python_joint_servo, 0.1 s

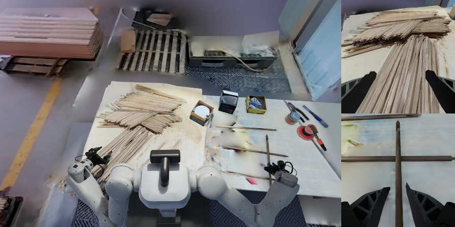R joints -143 -40 139 -66 40 17 42, 201 -701 43, 66 -12 -74, -18 -98 0, 31. L joints 123 -79 -151 -120 1 29 -82, 257 400 157, 74 -32 -58, -39 -92 2, 82. Camera -192 -32 1361, 51 1 -86, 0 -100 -1
right.servo_j([-2.493, -0.699, 2.427, -1.151, 0.702, 0.295, 0.735])
right.gripper.move(0.031)
left.servo_j([2.155, -1.383, -2.644, -2.093, 0.017, 0.507, -1.427])
left.gripper.move(0.082)

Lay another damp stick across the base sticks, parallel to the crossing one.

right.servo_j([-2.423, -0.816, 2.436, -1.363, 0.756, 0.450, 0.489])
right.gripper.move(0.032)
